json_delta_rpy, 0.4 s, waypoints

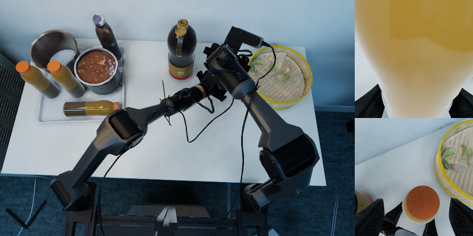R 419 -193 237, 56 -29 -78, -47 -88 0, 69. L 427 -204 72, 59 -70 -41, -76 -65 1, 60. Camera -8 -26 895, 32 -1 -95, 1 -100 1

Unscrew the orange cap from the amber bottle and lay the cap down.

{"right": {"position": {"x": 0.6, "y": -2.3, "z": -1.6}, "rotation": {"roll": -0.7, "pitch": 0.3, "yaw": -0.8}}, "left": {"grip": 0.20}}
